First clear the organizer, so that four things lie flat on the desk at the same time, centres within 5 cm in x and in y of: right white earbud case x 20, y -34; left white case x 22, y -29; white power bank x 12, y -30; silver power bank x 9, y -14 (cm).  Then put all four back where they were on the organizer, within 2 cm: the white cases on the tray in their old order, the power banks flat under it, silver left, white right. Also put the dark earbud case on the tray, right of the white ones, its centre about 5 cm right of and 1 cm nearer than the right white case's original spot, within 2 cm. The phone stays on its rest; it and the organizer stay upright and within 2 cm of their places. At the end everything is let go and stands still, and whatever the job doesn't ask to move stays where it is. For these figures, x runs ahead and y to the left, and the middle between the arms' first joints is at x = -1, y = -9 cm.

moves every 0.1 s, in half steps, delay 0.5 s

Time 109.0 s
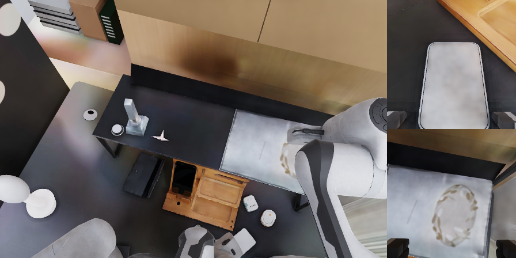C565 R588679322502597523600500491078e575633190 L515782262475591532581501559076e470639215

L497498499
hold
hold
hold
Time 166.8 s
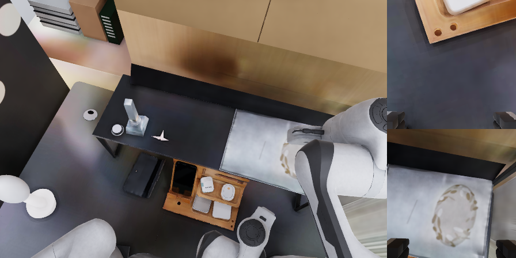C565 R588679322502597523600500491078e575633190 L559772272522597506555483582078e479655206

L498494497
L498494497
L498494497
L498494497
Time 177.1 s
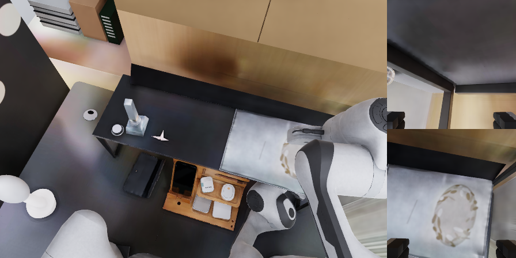C565 R588679322502597523600500491078e575633190 L604770337568547556432511573078e504713234

L510506494498506504500
L506506498
L504504500
L504502502
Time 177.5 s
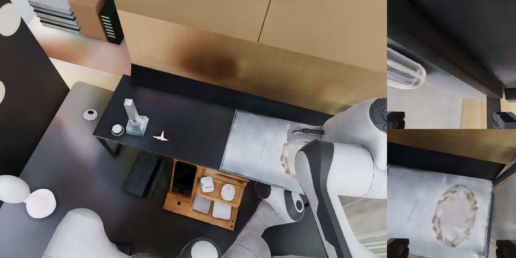C565 R588679322502597523600500491078e575633190 L621772334580548536451518585078e506713246

L503500505
L502496503
L503494501
L502494499
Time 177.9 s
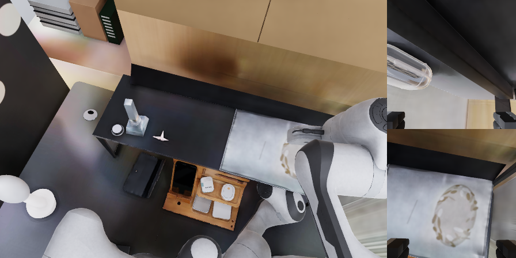C565 R588679322502597523600500491078e575633190 L623772333581548534453517586078e506713247

L501496497
hold
hold
hold
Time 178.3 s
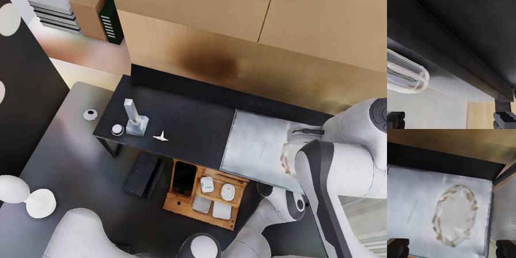C565 R588679322502597523600500491078e575633190 L623773333580549533454517587078e506713248

hold
hold
hold
hold
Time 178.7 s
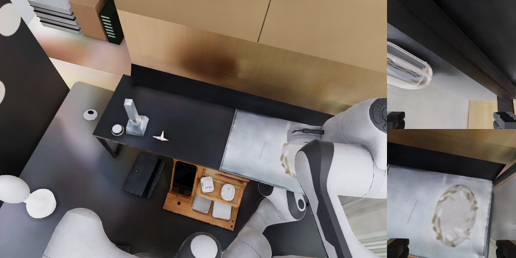C565 R588679322502597523600500491078e575633190 L623772333581549533454518587078e506713248

L514512477500510504500e498506501
L543532430500528512500e498510508
L555542408499538513500e499512513
L546532423498528508500e499512513
L530518457499518503500
L515508483501508502500
L509504499
L507502503
L506502501
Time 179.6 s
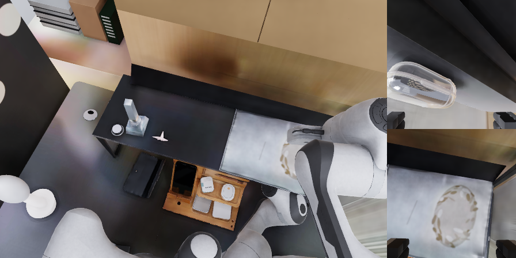C565 R588679322502597523600500491078e575633190 L628776325581554523463517591078e506713248

L504504500
L503504498
L502506499
L502506499
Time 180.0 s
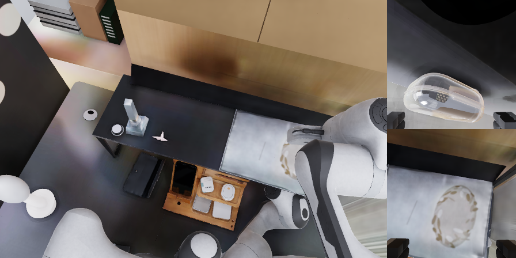C565 R588679322502597523600500491078e575633190 L630777321581555519467516593078e506714248

L500506500
L498504501
L498504501
hold
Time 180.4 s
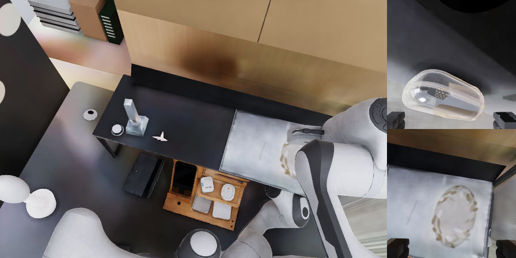C565 R588679322502597523600500491078e575633190 L631777321582555518468517593078e506714250

hold
hold
hold
hold
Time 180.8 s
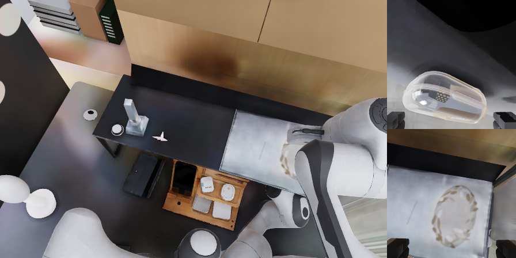C565 R588679322502597523600500491078e575633190 L631777321582555518468517593078e506714250

hold
hold
hold
hold
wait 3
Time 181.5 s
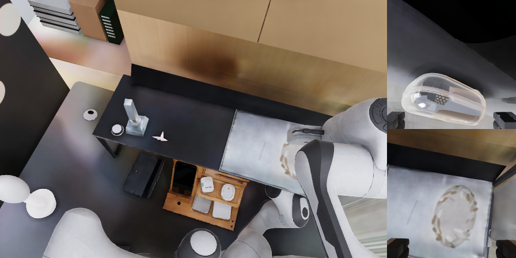C565 R588679322502597523600500491078e575633190 L631777321581555518468517593078e506714250

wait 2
L500504496502506503500e500498500
L501516490510516512500e499500503
L501526483516526521500e500500507
L500532481514528522500e500500507
L499524487507520515500e500498507
L500516493501512509500
L500508496498506504500
L501506497497504502500
L501504497496504500500
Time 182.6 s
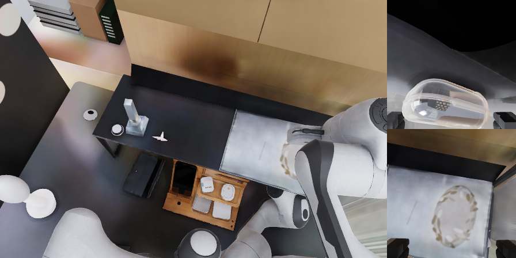C565 R588679322502597523600500491078e575633190 L631779320579559517474508596078e506715250

L501504497
hold
hold
hold
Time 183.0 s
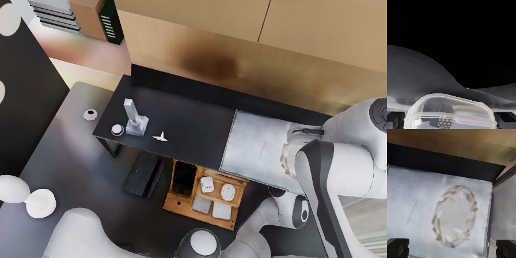C565 R588679322502597523600500491078e575633190 L631781319577562515478504598078e505715250

hold
hold
hold
hold
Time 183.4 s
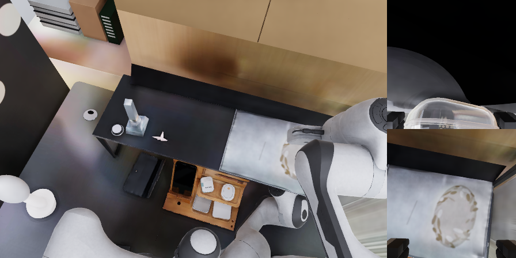C565 R588679322502597523600500491078e575633190 L631782319577563514479504598078e505715251

hold
hold
hold
hold
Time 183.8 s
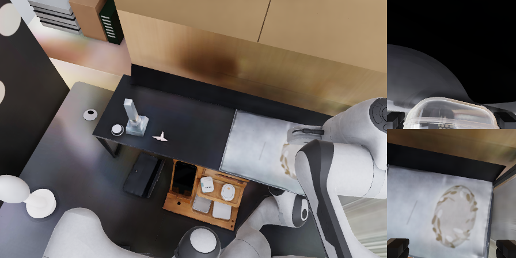C565 R588679322502597523600500491078e575633190 L631782319577562513480505598078e506715251

L499498498501500502495
L499498498501500502495
L499498498500500500491
L498498501500498500491e502490503
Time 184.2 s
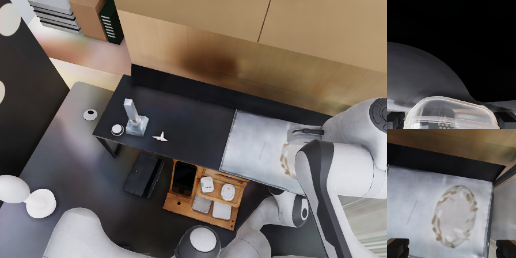C565 R588679322502597523600500491078e575633190 L631781319577562512480506598078e506715251

L498498501500498500495e502490503
L498498501500498500495
L498498504502498499495
L498498504503498501506
L498498504
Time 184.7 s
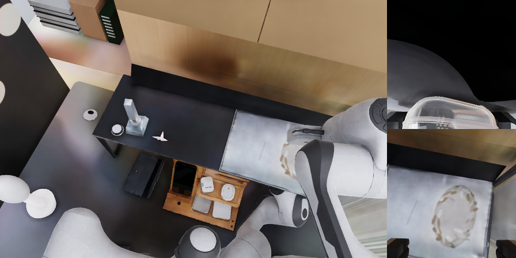C565 R588679322502597523600500491078e575633190 L631782319577563512481505598070e506714251

L498498504
L499498503
hold
hold
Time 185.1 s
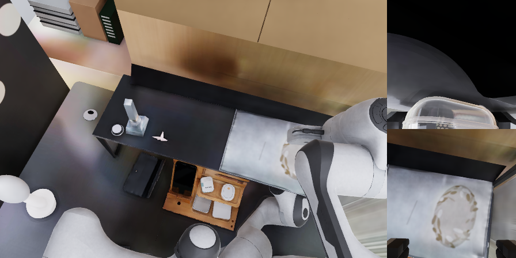C565 R588679322502597523600500491078e575633190 L631781318577563511481506598070e506713252

hold
L500490507496492493500e500502496
L501476516491480482500e498506489
L500468519489476476500e498510485
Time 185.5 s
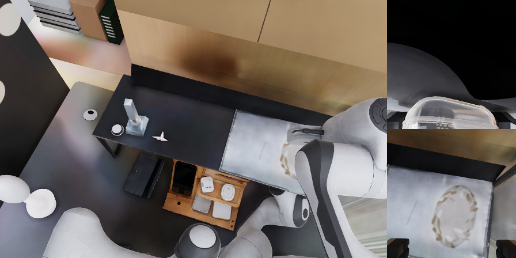C565 R588679322502597523600500491078e575633190 L631782318577563512480505598070e506713252

L500474512493482481500e498510485
L501488502497490492500
L500502496
L500506496
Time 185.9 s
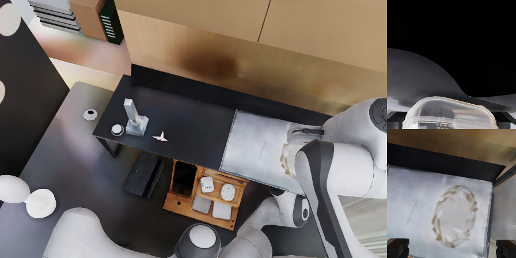C565 R588679322502597523600500491078e575633190 L631781319577562513478506597070e506713252

L500506496
L500508496
L500508496
L500508496
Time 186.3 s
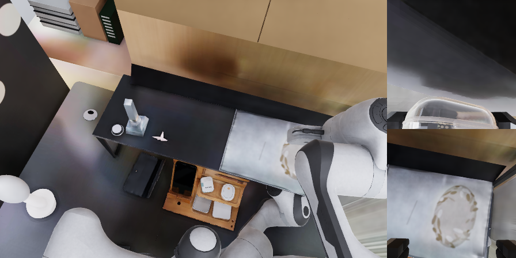C565 R588679322502597523600500491078e575633190 L631777322581556518471512595070e506713251

L499508498
hold
hold
L501496502
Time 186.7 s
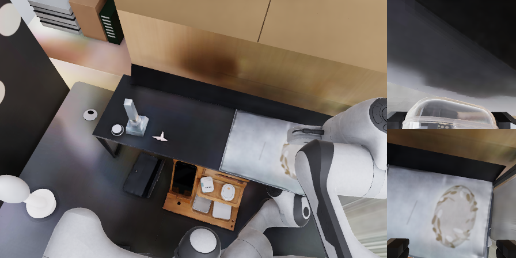C565 R588679322502597523600500491078e575633190 L631776321581556518470512595070e506713250

L501496502
hold
hold
hold
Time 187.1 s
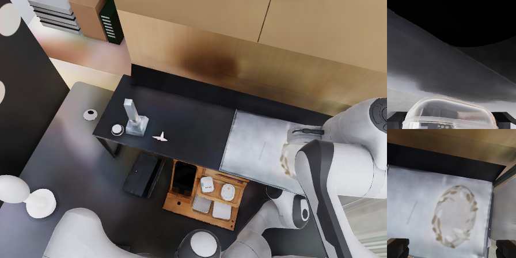C565 R588679322502597523600500491078e575633190 L631778321580556519470511595070e506715250

L488488526497488492500e502496499
L459470573495466482500e501492494
L443464593494456480500e502490492
L452474573499468487500e501492490
L470486535500484496500
L488494507502494499500
L494498494
L496498493
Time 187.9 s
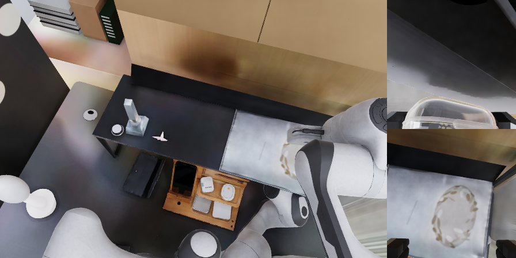C565 R588679322502597523600500491078e575633190 L628775326582552526461516591070e506715250

L497498495
L496498498
hold
hold
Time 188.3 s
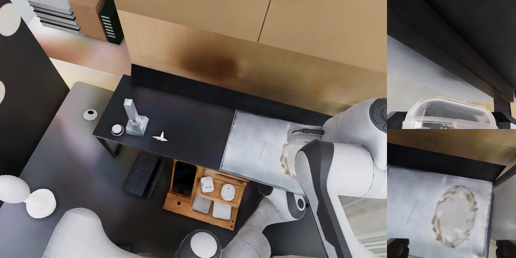C565 R588679322502597523600500491078e575633190 L624773334581549533453518587070e506714250

hold
hold
hold
hold
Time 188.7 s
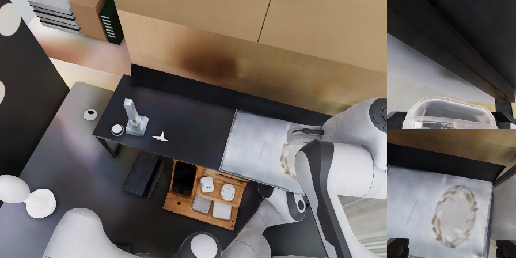C565 R588679322502597523600500491078e575633190 L623773333580549534453518586070e506714249

L488498503500494500500e501496490
L456496513500480500500e499494465
L412490525503462501500e496490434
L374478530504448500500e492488405
L360468525505444497500e489486396
L381468514504454495500e488486410
L422476504502472496500e490488440
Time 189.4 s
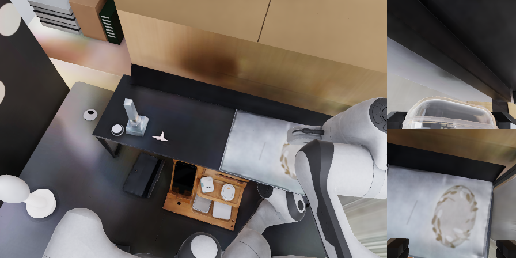C565 R588679322502597523600500491078e575633190 L622773334580549536451517586070e506714247

L461486501499488498500
L485494502496496498500
L498498504
L502500503
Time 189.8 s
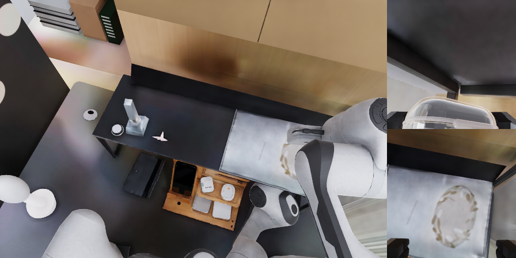C565 R588679322502597523600500491078e575633190 L606770339569546556432515572070e505713238

L506502501
L506502501
L506502501
L504502502
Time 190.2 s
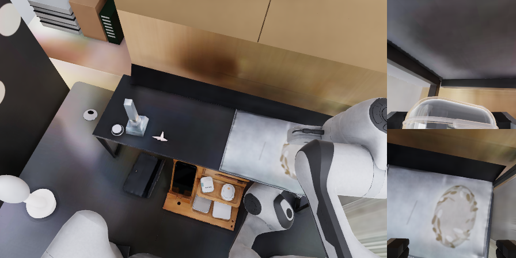C565 R588679322502597523600500491078e575633190 L598768339564545562426514566070e504712231

L502502503
hold
hold
hold
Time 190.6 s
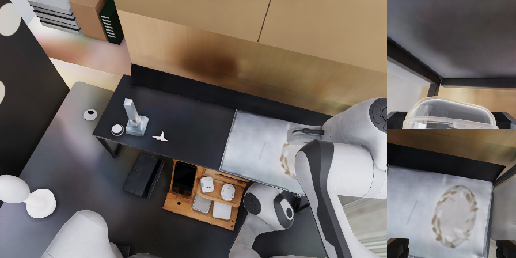C565 R588679322502597523600500491078e575633190 L599768339564545562426515566070e504712231

hold
hold
hold
L497502492504504507500e500498496
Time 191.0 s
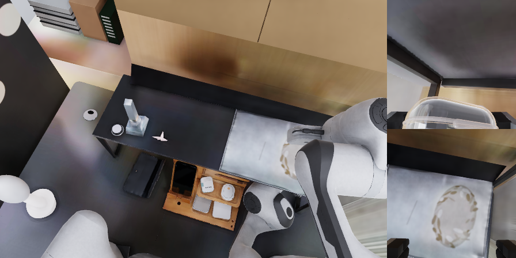C565 R588679322502597523600500491078e575633190 L599768339565545561426516566070e504712231

L490504480516512521500e496494479
L478504465529526538500e489488457
L463502450540536553500e483484435
L453502445543538556500e479480421
L453498452534530547500e478482428
L461496468521518529500e484486449
L473494484511510517500
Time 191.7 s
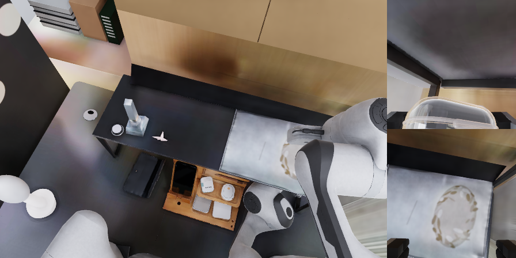C565 R588679322502597523600500491078e575633190 L599768339565546561428511568070e504712231

L481494496506506510500
L488494500504504507500
L490494499504502507500
L492494498503502505500
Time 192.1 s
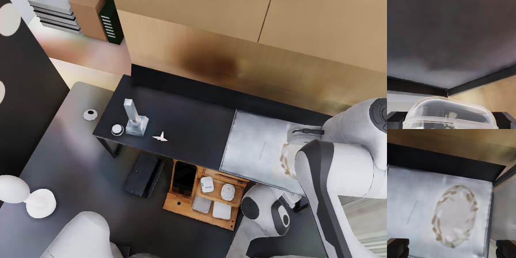C565 R588679322502597523600500491078e575633190 L595769332563550559441482579070e502710224

L493494497
L495496496
L497498495
hold
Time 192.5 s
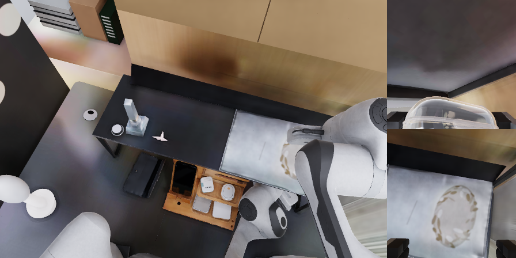C565 R588679322502597523600500491078e575633190 L593769331563551558444478580070e501710221

hold
hold
hold
hold
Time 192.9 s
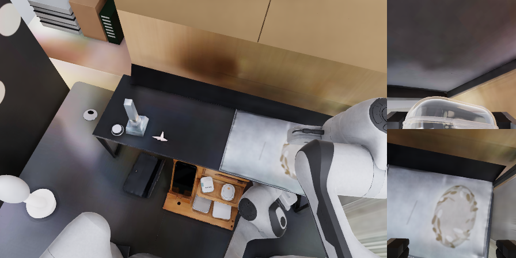C565 R588679322502597523600500491078e575633190 L593769331562552559445476580070e501709221

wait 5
L503502493500506504500e498500497
L507506470500520512500e493492481
L508514438498540523500e483480459
L498518404495556529500e474468436
L487516383494564532500e465460423
L473510382494562528500e462456422
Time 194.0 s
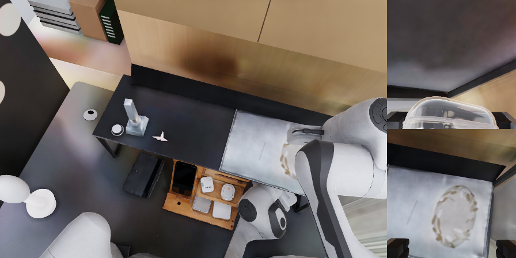C565 R588679322502597523600500491078e575633190 L592769330562552558445476580070e501709220

L470502408497546521500e468462438
L475494445498526511500e479474459
L484488479500512504500
L493488497
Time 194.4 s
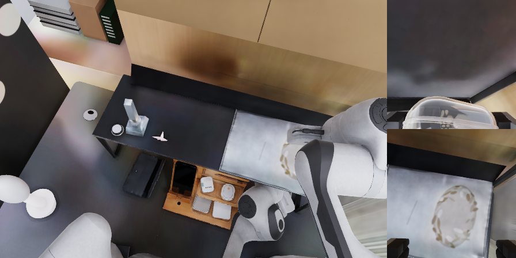C565 R588679322502597523600500491078e575633190 L595773322567561543467473590070e499707216

L499488503
L502486503
L504486502
L504488502
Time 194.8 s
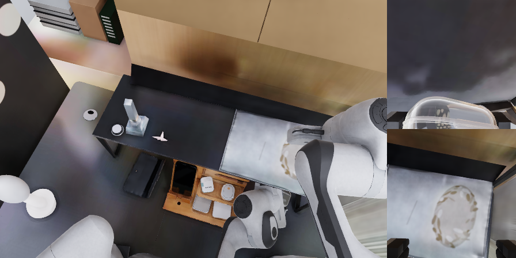C565 R588679322502597523600500491078e575633190 L591776308567569525491474596070e495703208

L503492501
hold
hold
hold
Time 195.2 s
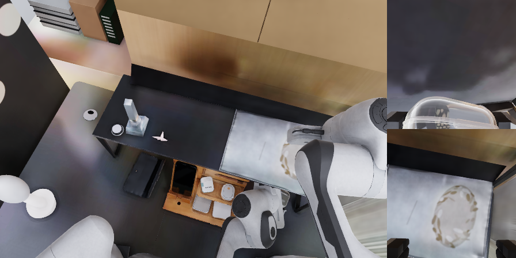C565 R588679322502597523600500491078e575633190 L591775308567570524493474596070e495702207

hold
hold
hold
hold
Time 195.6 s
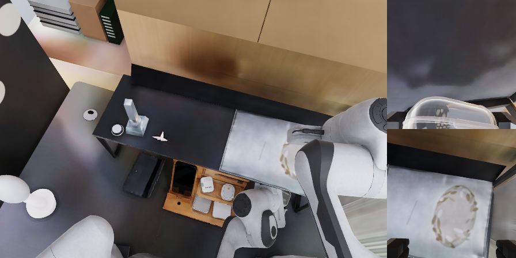C565 R588679322502597523600500491078e575633190 L591774308568569524493473596070e495702207

hold
L497506492496502500500e499498498
L493518474485510498500e497494495
L488530448471518495500e494486490
L482532424458526489500e491478486
L478526410452528483500e490472485
L478514410455528481500e490470485
L484502430467520481500e493472488
L490496459481510486500e495478492
L497494481491502489500
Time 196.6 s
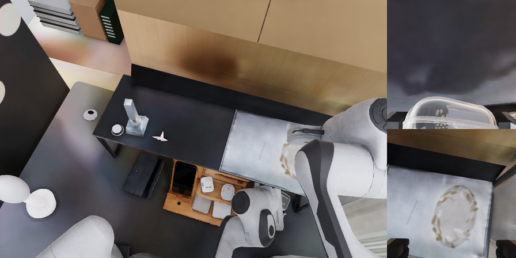C565 R588679322502597523600500491078e575633190 L590777303569571513500482598070e494701206

L503494493496498490500
L506496498497496492500
L506498498497496492500
L504498500497498492500
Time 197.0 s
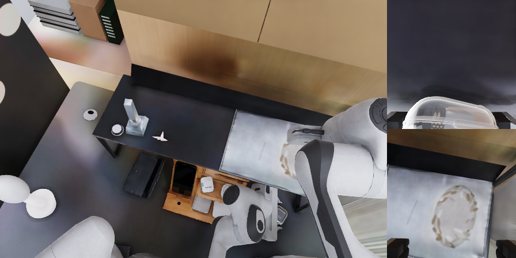C565 R588679322502597523600500491078e575633190 L587780291572568488514503599070e493699204

L503500501498498494500
hold
L504498502
L504498502
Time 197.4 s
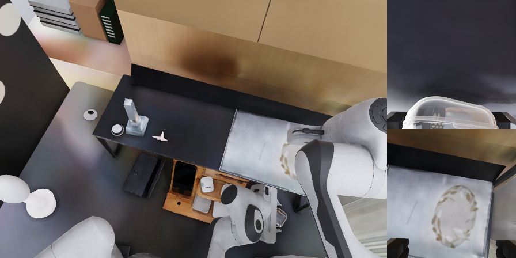C565 R588679322502597523600500491078e575633190 L587780289573567485515505599070e493698204

L504498502
L502500503
L502500503
L500502504
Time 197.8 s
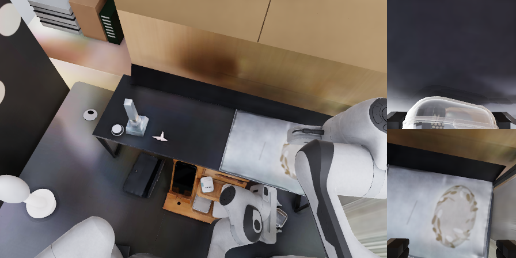C565 R588679322502597523600500491078e575633190 L587780289575565485514506599070e493698204

L500502504
hold
hold
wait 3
L503504498
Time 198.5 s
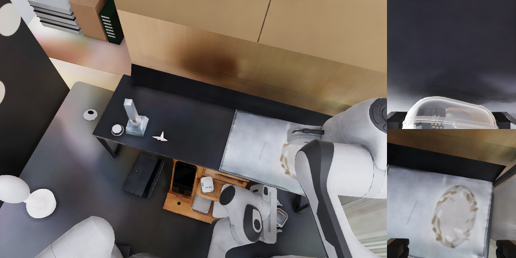C565 R588679322502597523600500491078e575633190 L587779289575564486514506599070e493697204

L504506500
L504508500e512470519
L504510500e515462524
L506508498
L509500499
L508498502
L507500503
L504504502
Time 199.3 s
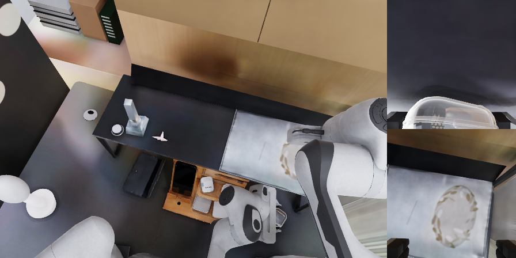C565 R588679322502597523600500491078e575633190 L586781289575564486514505599070e493696204

L503508501502502506500
L503506501
L503504501
hold
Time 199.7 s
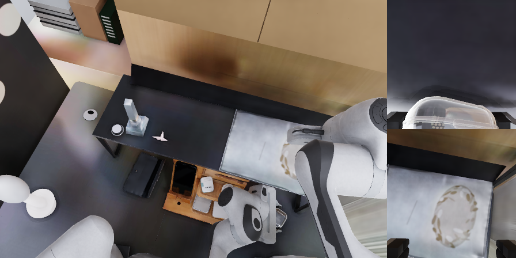C565 R588679322502597523600500491078e575633190 L587780289577563486513506599070e494692206

hold
hold
hold
L500502500500498500514
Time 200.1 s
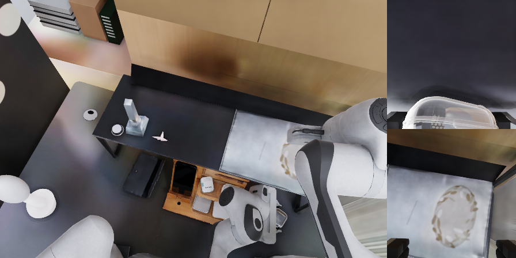C565 R588679322502597523600500491078e575633190 L587781289576564486514505599070e494692207

L500500500500498500508
L500500500500500500507
hold
hold
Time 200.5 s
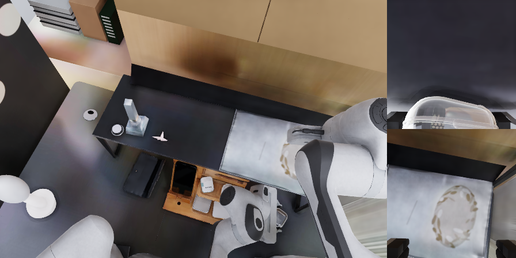C565 R588679322502597523600500491078e575633190 L587781289575564486515505599070e495692207

hold
L499492498
L499482498
L499472498
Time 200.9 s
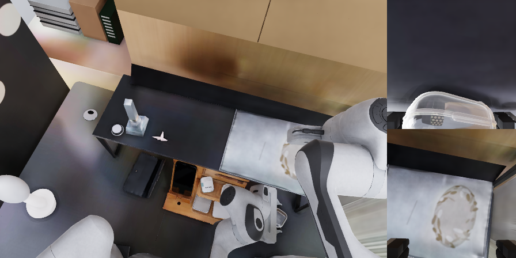C565 R588679322502597523600500491078e575633190 L587781289575564486514505599076e495692207

L499464498e496466500
L496458493504504500500e491460494
L491454489511506498500
L485448484521512499500
L477448479529516498500
L474460481525514498500
L473476487516508499500
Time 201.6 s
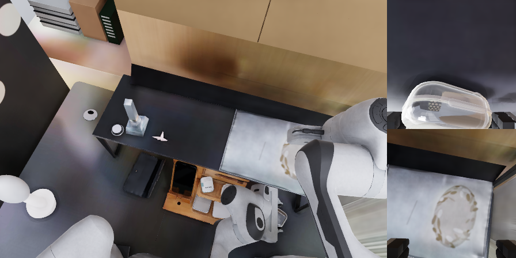C565 R588679322502597523600500491078e575633190 L588779290575565486514505599076e495692207

L474488493509504499500
L478492499507504500500
L481492500504504500500
L483492499
